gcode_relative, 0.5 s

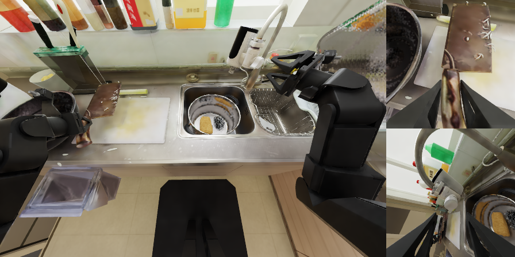R 564 -237 406, 81 57 -11, 11 -34 -93, 59. L 442 435 282, 62 14 -77, 22 -98 0, 36. Base. Camera 219 24 615, 50 1 -86, -1 -100 -1

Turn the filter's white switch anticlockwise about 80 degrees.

T1 G91 G1 X32.6 Y26.6 Z-4.6 A-0.2 B-0.1 C0.6 S54.0
T2 G91 G1 X19.7 Y-104.3 Z-16.8 A1.1 B3.7 C-9.8 S0.0
M100 (base) 0.0 0.0 0.1
